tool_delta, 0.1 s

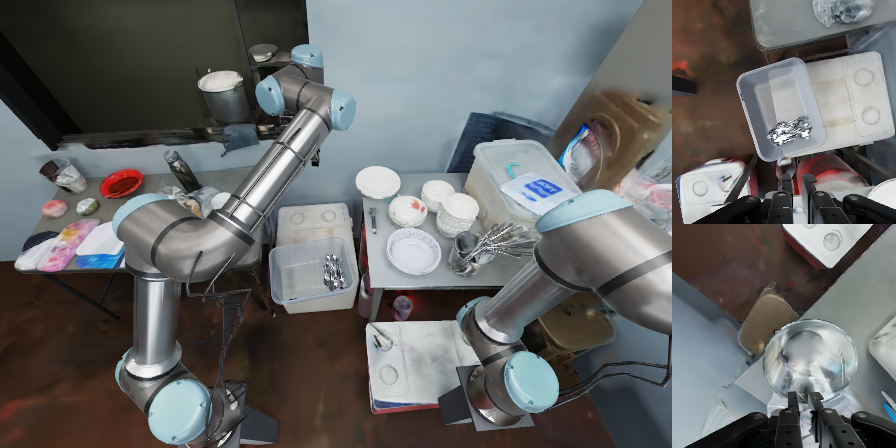R 927 581 453, 19 97 18, -70 0 72, 12. L -72 584 723, 0 100 0, 10 0 99, 12. Camera 971, -1 78 62, 100 1 0

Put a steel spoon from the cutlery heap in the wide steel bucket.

R499501610500500500488 L500500500500500500501
